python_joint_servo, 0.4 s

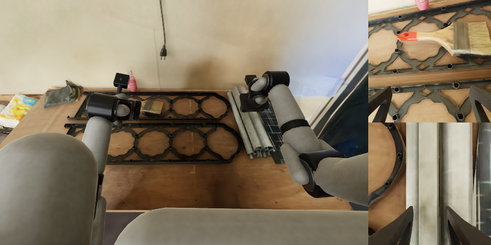R joints -21 5 -2 -85 14 74 2, 644 -198 60, 48 3 -88, 6 -100 0, 38. L joints 5 21 7 -132 8 74 -2, 562 288 130, 74 13 -67, -2 -98 -21, 89. Torso joints 594. Base. Camera 64 58 579, 69 1 -72, 2 -100 0
right.servo_j([-0.364, 0.088, -0.027, -1.475, 0.244, 1.286, 0.040])
right.gripper.move(0.038)
left.servo_j([0.093, 0.371, 0.115, -2.305, 0.140, 1.289, -0.027])
left.gripper.move(0.089)
torso.move(0.594)
base.move(0.000, 0.000, 0.000)

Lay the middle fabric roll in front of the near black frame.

right.servo_j([-0.355, 0.087, -0.035, -1.431, 0.230, 1.236, 0.029])
